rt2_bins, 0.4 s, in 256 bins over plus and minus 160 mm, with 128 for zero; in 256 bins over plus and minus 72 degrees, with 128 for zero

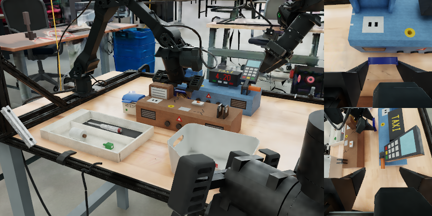R 162 -201 161, -20 50 -84, 96 -6 -27, 79. L 105 77 48, 50 -1 -87, -2 -100 0, 61. Camera -844 -372 426, 81 45 -38, 49 -87 -1

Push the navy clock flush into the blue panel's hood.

0 128 128 128 128 128 128 1 124 129 146 128 128 128 191
